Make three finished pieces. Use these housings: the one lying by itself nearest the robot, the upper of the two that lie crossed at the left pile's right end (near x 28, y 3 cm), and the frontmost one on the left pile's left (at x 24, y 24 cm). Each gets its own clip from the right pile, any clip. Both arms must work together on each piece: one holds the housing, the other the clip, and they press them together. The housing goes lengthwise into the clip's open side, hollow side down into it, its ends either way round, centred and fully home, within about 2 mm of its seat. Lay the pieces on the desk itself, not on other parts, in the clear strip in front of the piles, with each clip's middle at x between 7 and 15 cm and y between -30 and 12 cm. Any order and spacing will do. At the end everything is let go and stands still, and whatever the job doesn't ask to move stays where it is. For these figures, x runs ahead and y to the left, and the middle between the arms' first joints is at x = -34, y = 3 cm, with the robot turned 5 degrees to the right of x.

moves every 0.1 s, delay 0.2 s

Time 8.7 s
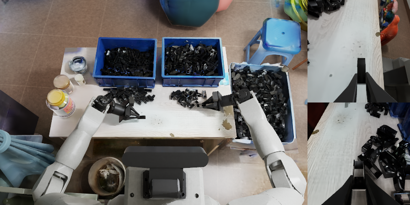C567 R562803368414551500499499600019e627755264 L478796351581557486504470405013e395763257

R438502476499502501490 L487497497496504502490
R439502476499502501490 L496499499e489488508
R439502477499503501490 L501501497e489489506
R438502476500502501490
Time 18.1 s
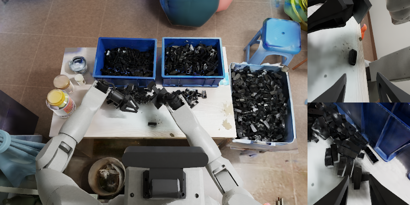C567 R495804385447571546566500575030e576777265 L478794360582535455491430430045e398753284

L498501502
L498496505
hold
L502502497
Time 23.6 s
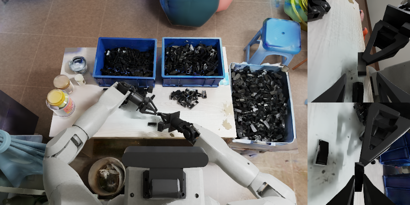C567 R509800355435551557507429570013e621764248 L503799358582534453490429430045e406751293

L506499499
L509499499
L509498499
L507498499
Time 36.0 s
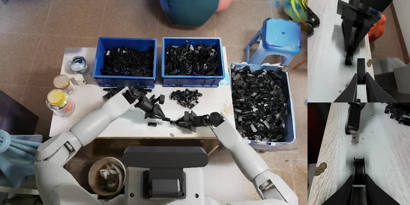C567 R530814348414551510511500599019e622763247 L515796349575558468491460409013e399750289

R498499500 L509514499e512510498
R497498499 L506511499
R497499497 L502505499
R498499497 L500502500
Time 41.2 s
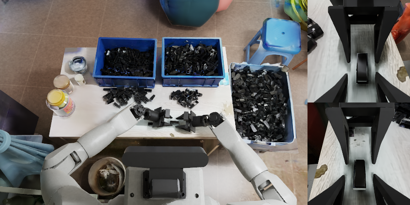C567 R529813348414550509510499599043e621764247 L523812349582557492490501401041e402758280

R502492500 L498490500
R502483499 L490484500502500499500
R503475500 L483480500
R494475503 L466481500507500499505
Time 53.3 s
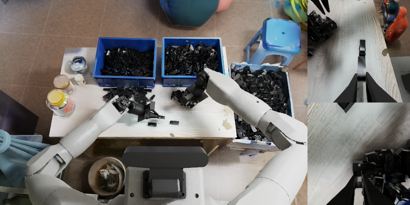C567 R552803374483597482437503578012e628724302 L506797352580559490492493401013e391752276

R506517500502497499500 L523494504481499503490
R499515499 L517493505487499502490
R498513497 L512494504492499501490
R498509496 L506497502496500501490
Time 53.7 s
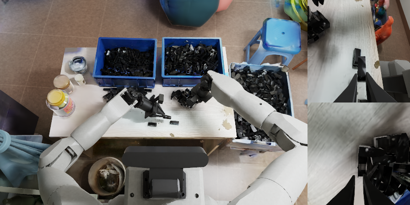C567 R558806376487599489431499573012e630723300 L514795353577559475495467406013e401754284

R498504497
R499502498
R499502499
R498502499
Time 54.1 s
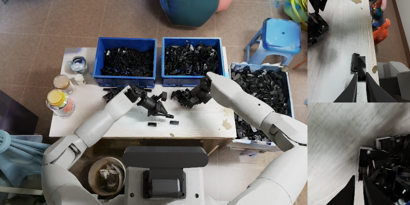C567 R558808375487598488431500573012e630724300 L516795353576558472496462408013e404755287

R499502498
R498501498
R499501499
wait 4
R501501501
R503502502500501500500
R504505503500502500500
R504508504
R502506503
R500505501
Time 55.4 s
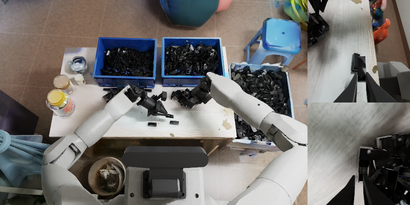C567 R559810376487598488432500573012e629724300 L516794354576558472496462408013e404754287

R500506501
R500508501
R501507500
R500506499
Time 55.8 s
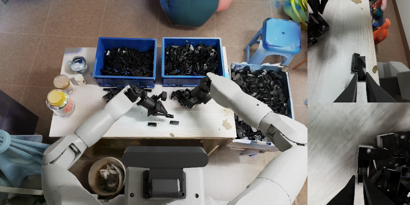C567 R559812377487598489432500574012e628725300 L516794354576558472496462408013e404754287

R500505501
R501504501
R501502500
hold
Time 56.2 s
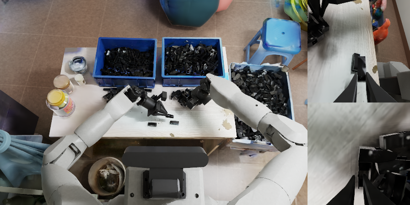C567 R559814376487598488432500574012e628726300 L516794354576558472496462408013e404754287

hold
R500501500500501500488
R500501500500501500488
hold
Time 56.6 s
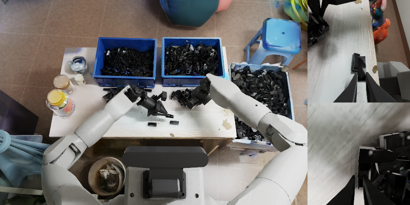C567 R559815377487598489432500574008e628726300 L516794354576558472496462408013e404754287

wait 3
R501498500
R502496501
R503488501
R502480501
R502475496501502500499
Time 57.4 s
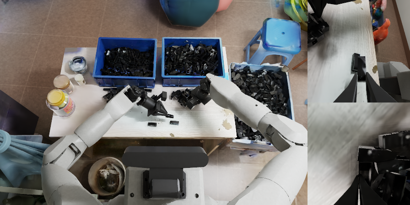C567 R559814376487598488432500574001e628726300 L516794354576558472496462408013e404754287

R502473495501505500499
R501480488501511500499
R500488483501516500499
R498494478501519501499
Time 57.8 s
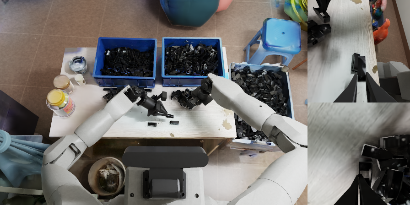C567 R559808373487598489437501577001e632724298 L516794354576558472496462408013e404754287

R498501473500520501499
R499502473499521500499
R498501474499521500499
R497499476500521500499e511509477
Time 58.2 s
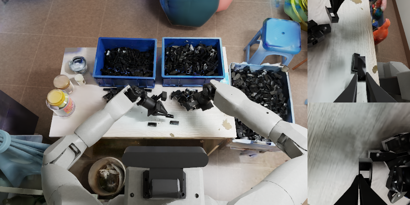C567 R558807365484599494461500592001e637724291 L516794354576558472496462408013e404754287

R497499475500521500499e511510475
R497503472500520501499
R498506471499519501499
R499509479499514500499
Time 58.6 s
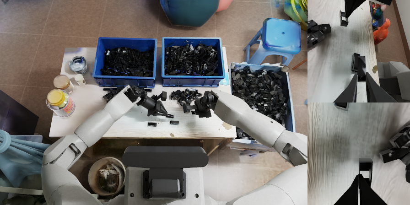C567 R557807355483599500494499600001e641728282 L516794354576558472496462408013e404754287

R500512486499510500499
R499514494500505501499
R499514499
R498509502
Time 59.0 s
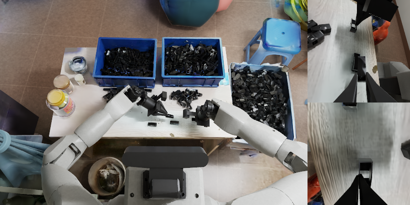C567 R557811349483599502509500600001e643730276 L516794354576558472496462408013e404754287

R498504503
R498500502
hold
hold
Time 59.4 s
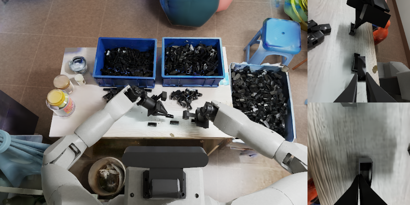C567 R557815348483598502510500599001e642732275 L516794354576558472496462408013e404754287

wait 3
R500500501500500500514
R500500501500500500511
R500500501500500500509
hold
hold
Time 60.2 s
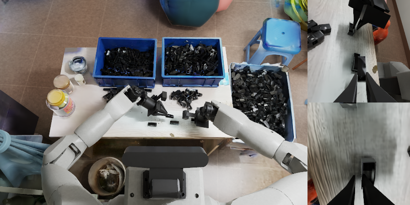C567 R557815349482598502510500599011e642732275 L516794354576558472496462408013e404754287

hold
R500496501
R500492500
R500486500501500502523
R499481500501500504523
R502484502501500511513
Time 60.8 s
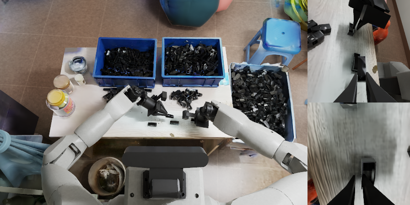C567 R556814348482598502510500599016e642732275 L516794354576558472496462408013e404754287

R503490502502500517500
R506499498501500519500 L501500500
R508505494500501519500 L502500499
R506503496500501521500 L513500498
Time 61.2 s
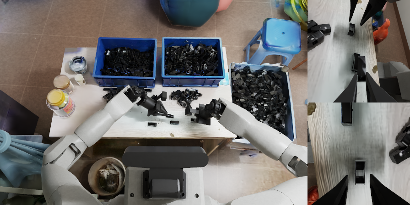C567 R555807350461592505509498600033e646730269 L516794354576558472496462408013e404755287

R505500498501500521500 L524501497
R506500500502501521500 L541500495
R505500500501501521500 L552500493
R505501499501500521500 L544499494
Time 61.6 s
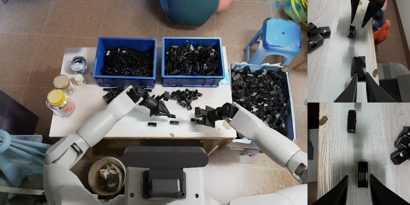C567 R556807350437578507510499600033e649730262 L521795353576558472497461408013e407756288

R505502499501500520500 L532498495
R503504500501501515500 L514499499
R501507499500500511500e492515493 L502502502
R498506499500499507500e493513495 L498502502
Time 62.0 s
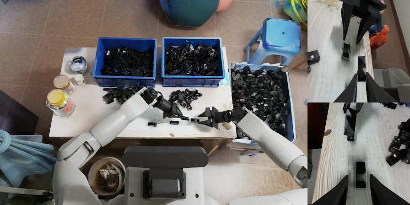C567 R559807351418557510511499599033e649732258 L537794350577557471494461408013e417759290

R496507499500500503500 L499502500e495496503
R498505497 Le495496503
hold
R500497502
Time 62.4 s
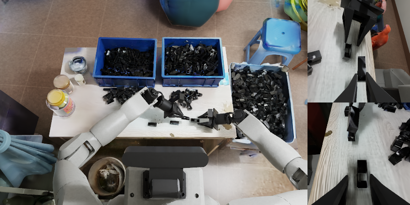C567 R558810350414550509510500599033e647736256 L537795351576558472496461408013e417759291

R500497502
R500497502
R500498502
hold
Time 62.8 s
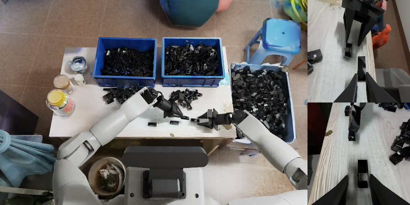C567 R558810350414550509510500599033e647736256 L536795351576558472496461408013e416758291

hold
R499500501
R498500502
R497502504
R497504505
R498506505
R499507502
R499507500
